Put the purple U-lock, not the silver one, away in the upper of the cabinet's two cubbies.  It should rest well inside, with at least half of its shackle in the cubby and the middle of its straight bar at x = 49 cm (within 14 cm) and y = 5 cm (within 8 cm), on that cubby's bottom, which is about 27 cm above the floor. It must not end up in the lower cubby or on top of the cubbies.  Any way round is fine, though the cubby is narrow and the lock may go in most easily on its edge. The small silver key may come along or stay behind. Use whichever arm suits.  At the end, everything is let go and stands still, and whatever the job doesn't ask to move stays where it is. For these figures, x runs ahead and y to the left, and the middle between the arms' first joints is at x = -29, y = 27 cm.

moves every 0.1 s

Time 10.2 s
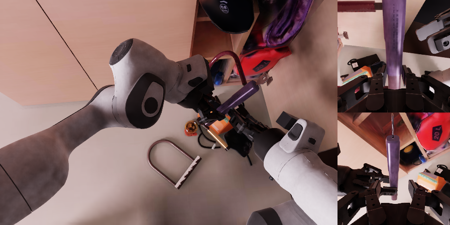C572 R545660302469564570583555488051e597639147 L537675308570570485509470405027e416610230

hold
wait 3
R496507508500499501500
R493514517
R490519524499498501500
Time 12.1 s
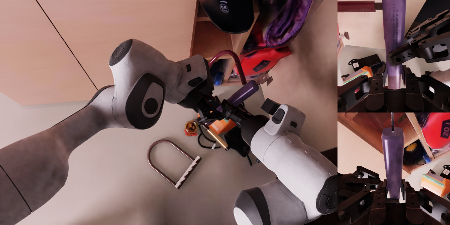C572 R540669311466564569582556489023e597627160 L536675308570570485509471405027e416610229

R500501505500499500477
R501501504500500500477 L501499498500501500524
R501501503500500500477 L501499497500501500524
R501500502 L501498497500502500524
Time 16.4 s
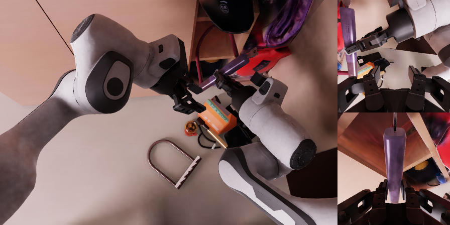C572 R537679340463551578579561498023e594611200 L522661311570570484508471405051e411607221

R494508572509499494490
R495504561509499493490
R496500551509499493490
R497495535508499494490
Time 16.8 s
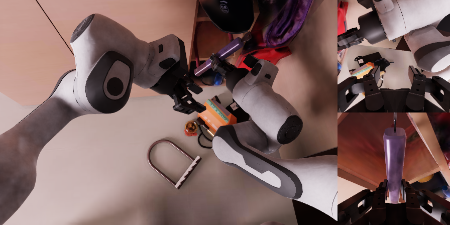C572 R536684355464548579579561499023e592610219 L522660311570570485508471405051e411607221

R498492523507499494490
R499490515506499495490
R500491511506499495490
R500491509505499495490
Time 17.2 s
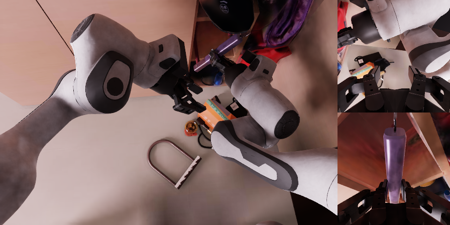C572 R536683358464548580580560500023e590611222 L522660311570570484508471405051e411607221

R500492508505499495490
R500493507504499496490
R500496505503499497490
R500498503
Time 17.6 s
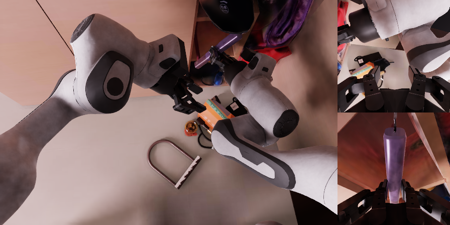C572 R536681360465546582582557504023e589610223 L522660311570570484508470405051e411607221

hold
hold
hold
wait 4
R499500505
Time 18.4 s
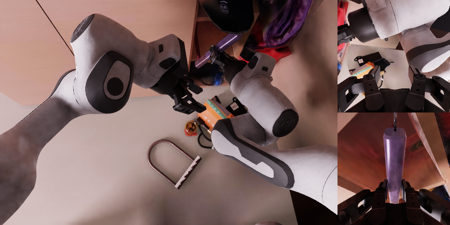C572 R536681360465546582583556504023e588610224 L522660311570570485508470405051e411607221

R499501511
R498500518
R497499521
R496498523
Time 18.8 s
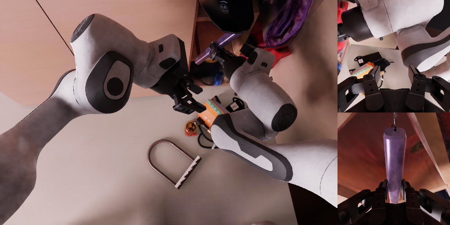C572 R536682365465545582582557504023e588611227 L522660311570570485508470405051e411607221

R496498524
R496499524499500501490
R496500525
R496503524498500502490
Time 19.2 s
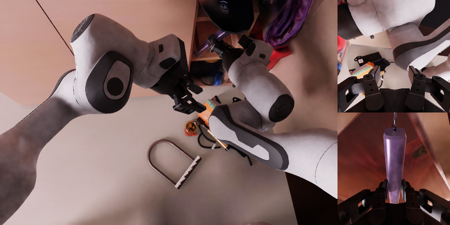C572 R535681371465544583582557504023e587612232 L522660311570570485508470405051e411607221

R496506524498500503490
R496509523498499504490
R496511523498499504490
R497510517498499503490
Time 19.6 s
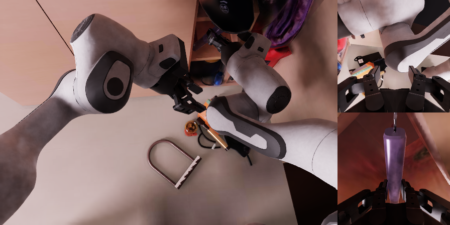C572 R534682376464543583580560503023e587614237 L522660311570570484508470405051e411607221

R498507512498499502490
R498505507
R499503505
R498503504
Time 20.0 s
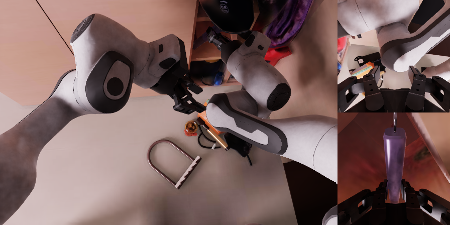C572 R534683378463543583578562503023e589616240 L522660311570570484508470405051e411607221

R498503503
R498503503
R499502502
hold
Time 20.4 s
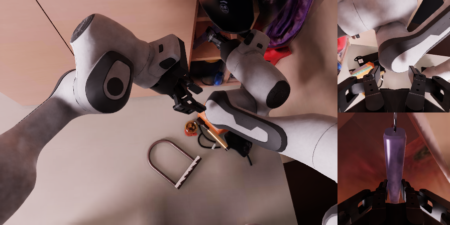C572 R534684379463544582579561502023e590617240 L522660311570570484508470405051e411607221

hold
hold
hold
hold
hold
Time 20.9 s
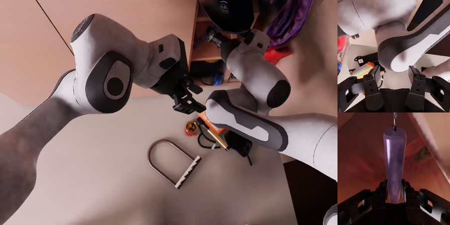C572 R534684379463544582579561502023e590617241 L522660311570570484508470405051e411607221

R499500498500500500523
R499500498500500500523
R500500498500500500523
R501503496499500500514
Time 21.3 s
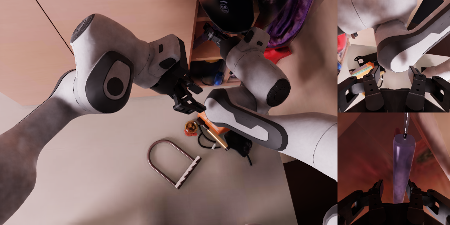C572 R533681380463543582579562504043e590617240 L522660311570570484508470405051e411607221

R504508481498500500505
R506510468
R507510456
R507510449
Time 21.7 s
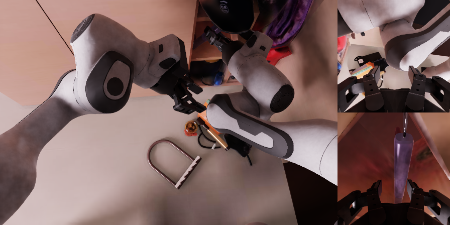C572 R534680376462542582578563504045e592616237 L522660311570570484508470405051e411607221

R506511445
R505513444
R505515445497501498500
R506517448497501498500
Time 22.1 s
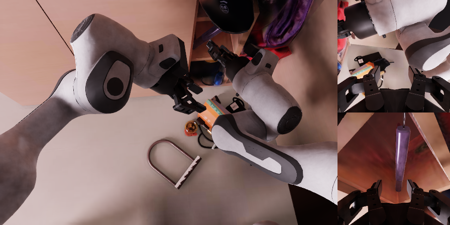C572 R535678361461542582578562505045e594612224 L522660311570570485508470405051e411607221

R505518462497501498500
R504518475497501499500
R502517485497501499500
R500514490
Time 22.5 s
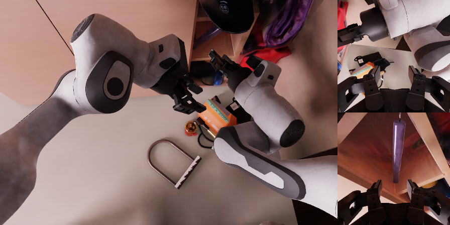C572 R536679355462543582579561505045e594611219 L522660311570570485508470405051e411607221

R499513492
R500513493
R501512495
R501508497
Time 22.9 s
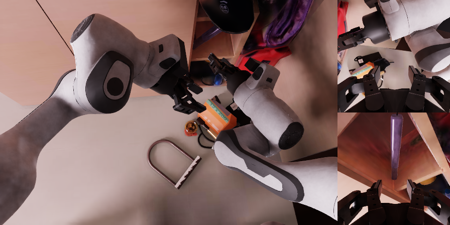C572 R536682353462544581579561503045e593611218 L522660311570570485508470405051e411607221

R501504499
hold
hold
hold
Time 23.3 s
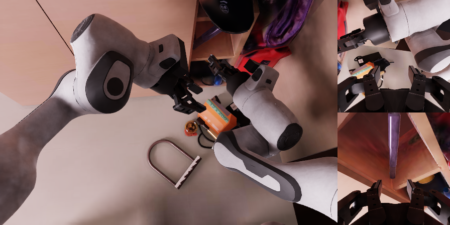C572 R536683353463545581579561503045e591610218 L522660311570570485508470405051e411607221

hold
hold
hold
hold
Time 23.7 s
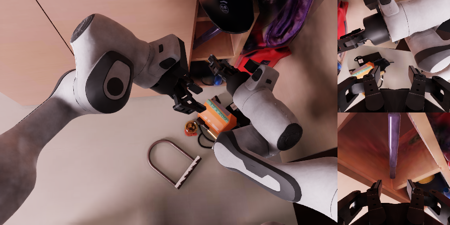C572 R536683353463545581579561503045e591610218 L522660311570570485508470405051e411607221

hold
hold
hold
hold
